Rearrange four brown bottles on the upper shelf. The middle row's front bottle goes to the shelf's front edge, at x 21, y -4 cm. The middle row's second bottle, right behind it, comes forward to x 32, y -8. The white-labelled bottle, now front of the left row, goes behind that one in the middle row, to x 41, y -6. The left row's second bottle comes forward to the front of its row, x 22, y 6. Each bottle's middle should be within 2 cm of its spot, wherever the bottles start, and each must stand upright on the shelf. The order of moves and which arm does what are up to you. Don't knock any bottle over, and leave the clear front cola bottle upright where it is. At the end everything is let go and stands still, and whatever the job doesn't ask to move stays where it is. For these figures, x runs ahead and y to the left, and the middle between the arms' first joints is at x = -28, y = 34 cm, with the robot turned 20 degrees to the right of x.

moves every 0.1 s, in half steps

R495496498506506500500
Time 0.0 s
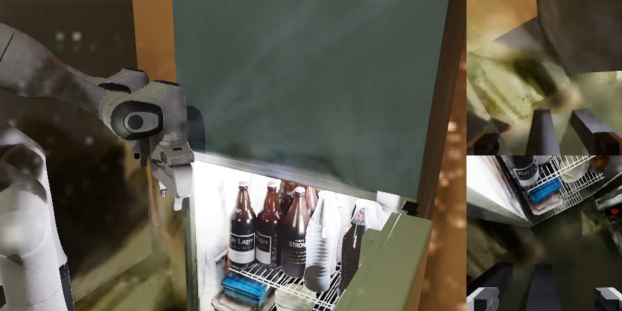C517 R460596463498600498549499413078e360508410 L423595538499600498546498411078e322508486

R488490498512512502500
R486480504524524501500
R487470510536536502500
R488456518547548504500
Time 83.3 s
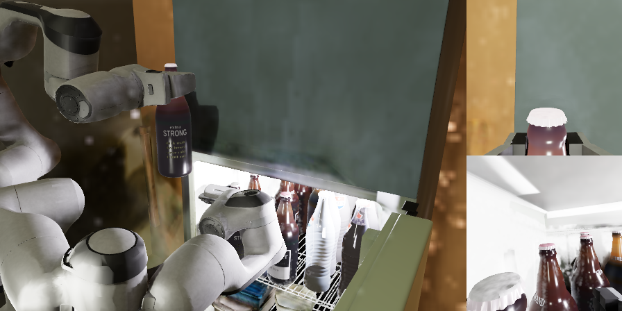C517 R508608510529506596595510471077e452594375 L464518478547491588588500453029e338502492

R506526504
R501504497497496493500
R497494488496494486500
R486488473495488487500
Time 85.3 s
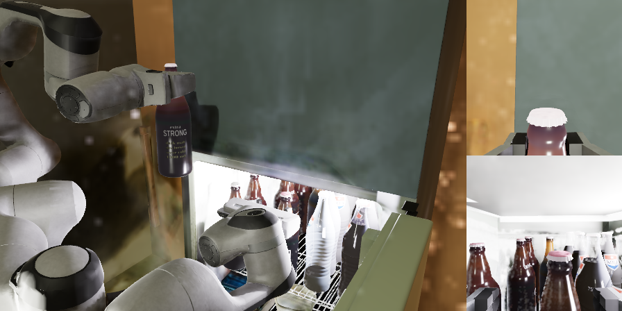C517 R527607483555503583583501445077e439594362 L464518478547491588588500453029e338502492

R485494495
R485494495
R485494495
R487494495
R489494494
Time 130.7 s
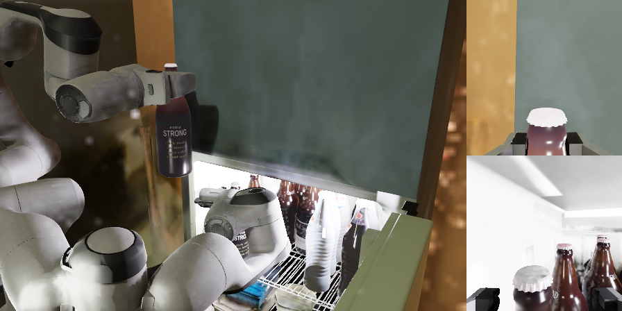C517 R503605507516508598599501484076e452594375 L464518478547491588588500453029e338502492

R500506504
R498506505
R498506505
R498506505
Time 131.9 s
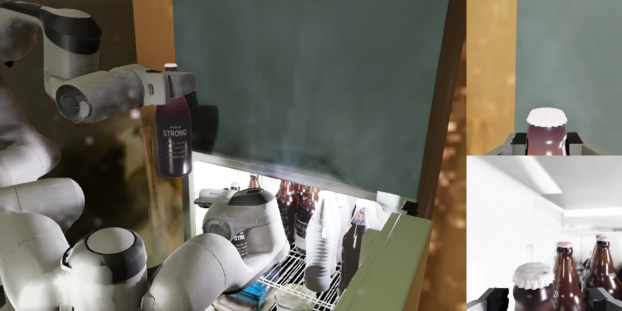C517 R503606508517508598598500483050e452594374 L464518478547491588588500453029e338502492

R500498500500500500460
R502500499500500500461
R504500498500500500472
R504500498500500500472
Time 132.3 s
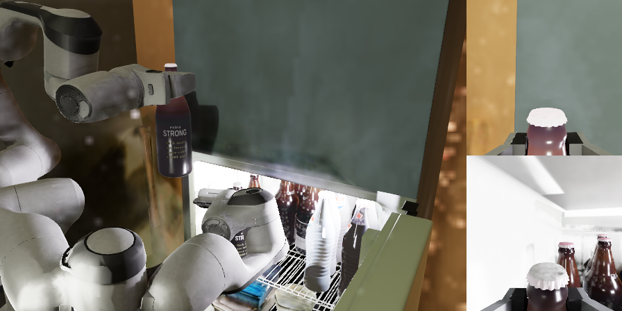C517 R503606508517508598598500483029e452594374 L464518478547491588588500453029e338502492

R504500498500500500472
R504480498504500498490
R504460498506500500490
R504460498506500500490
R504460498506500500490
R504460500506500500490
R504460500506500500490
R503460501506500500490
R501460502506500498490
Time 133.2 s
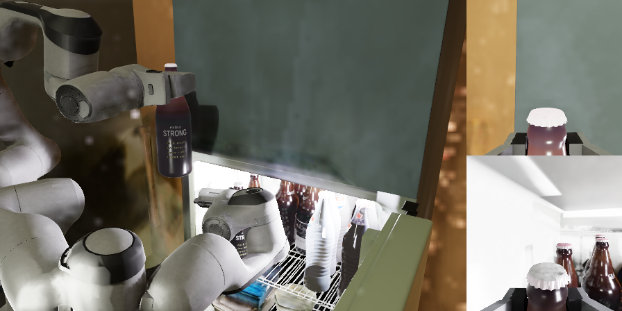C517 R503605507518507598598500482029e452594374 L464518478547491588588500453029e338502492

R500464504506498498490
R497474503
R495488504
R493498505
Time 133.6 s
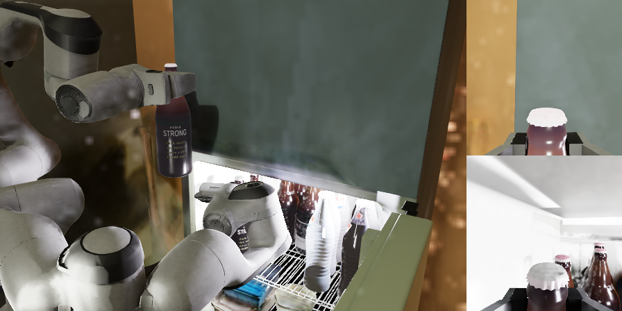C517 R504601507518505598598499482029e452593374 L464518478547491588588500453029e338502492

R495504504
R496504506
R505504502
R516506496501502502490
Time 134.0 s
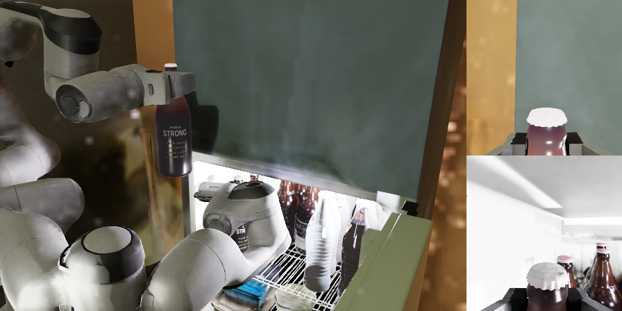C517 R503600507517505598599500483029e452593374 L464518478547491588588500453029e338502492

R534508488498504501490
R552510480498506501490
R573512478498516501490
R588510478500524500490
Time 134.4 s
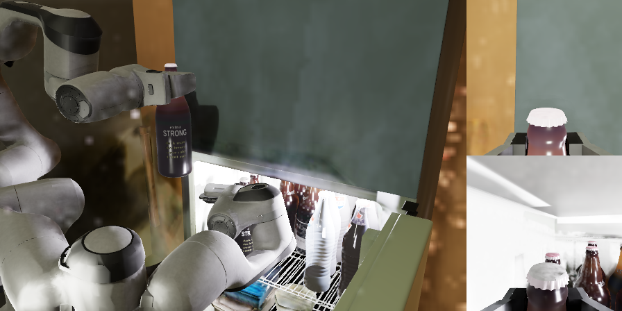C517 R509601505521506598598500479029e452593374 L464518478547491588588500453029e338502492

R595502484505534496490
R597498489508544494490
R593490493508550494490
R586486492508552492490
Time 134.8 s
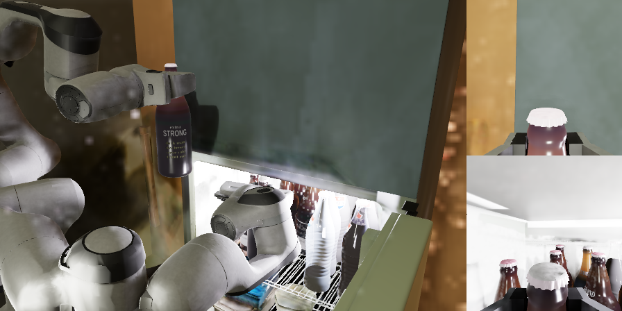C517 R524600504541501591591501459029e452593374 L464518478547491588588500453029e338502492

R582486489504556494490
R579488486500558494490
R574496486494558492490
R574502486492556490490e507408501
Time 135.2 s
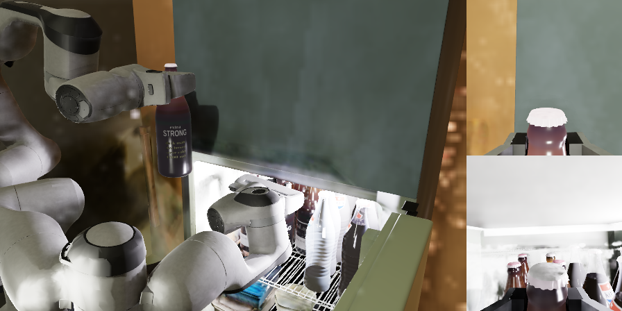C517 R537598504567497575575505434029e452591374 L464518478547491588588500453029e338502492

R570508490490546491490e514414512
R565512494489538494490
R551508498491526493490
R543502499493518494490
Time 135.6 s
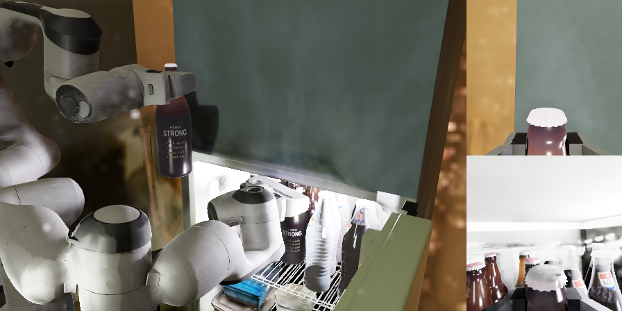C517 R545601504580498560560504420028e454586376 L464518478547491588588500453029e338502492

R532498498492510492490
R524494494492506492490
R520494491492504492490
R518492490492504492490
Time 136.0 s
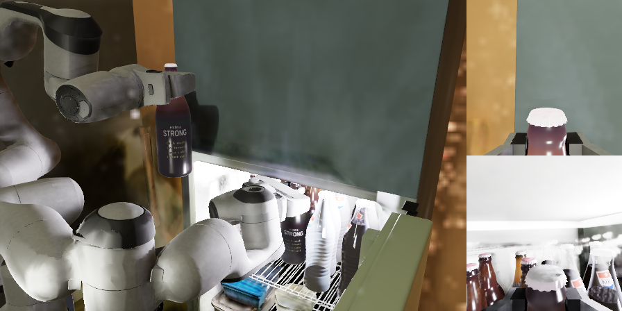C517 R547602505581499559559505419028e455585377 L464518478547491588588500453029e338502492

R518492490492504490490
R516492491492504490490
R514492492492502490490
R509492496494500492490
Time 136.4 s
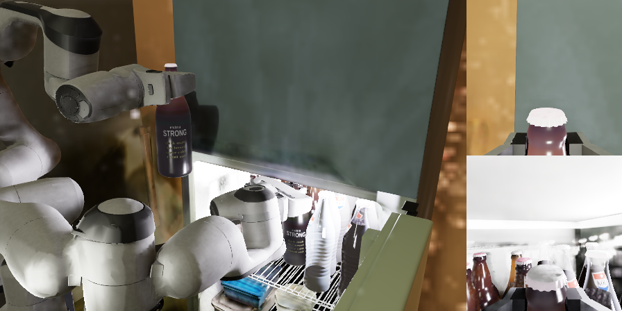C517 R548601503582499557557503418028e455583378 L464518478547491588588500453029e338502492

R506492498497500493490
R503496501
hold
R500504500
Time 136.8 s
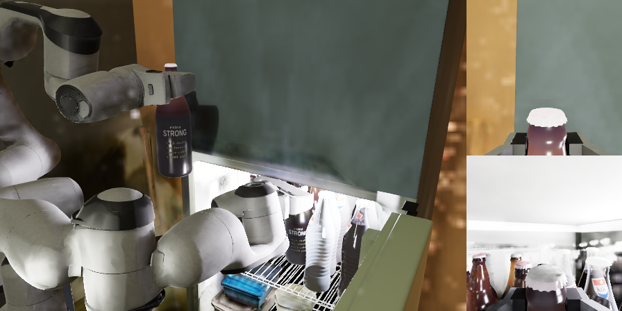C517 R549600504582497558558500418028e456580378 L464518478547491588588500453029e338502492

R499506498
R501504497
R501502497
hold
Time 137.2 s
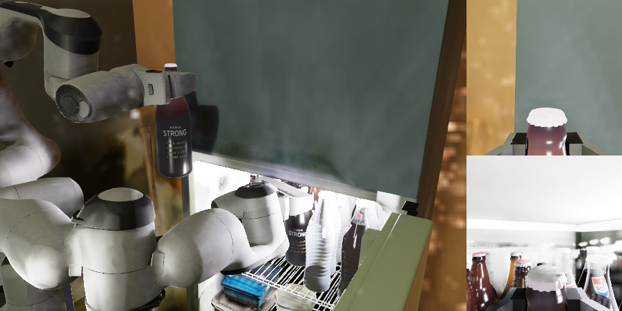C517 R549601504582497557557499418027e456580378 L464518478547491588588500453029e338502492

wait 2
R498510496501500502490
R496520495
R493530494500500504490
R492538492498500505490
R493540494
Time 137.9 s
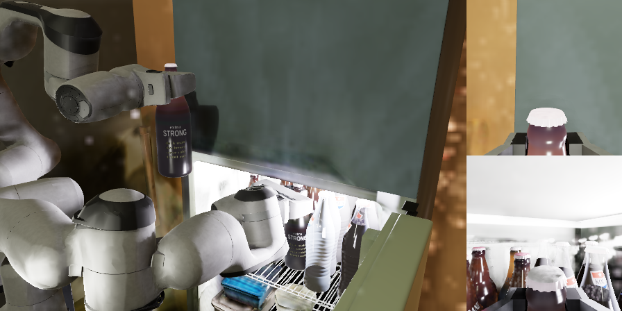C517 R549604503582499557557499418027e456580378 L464518478547491588588500453029e338502492

R494538496
R493536499502500504490
R493546499500500506490
R493546499501500508540
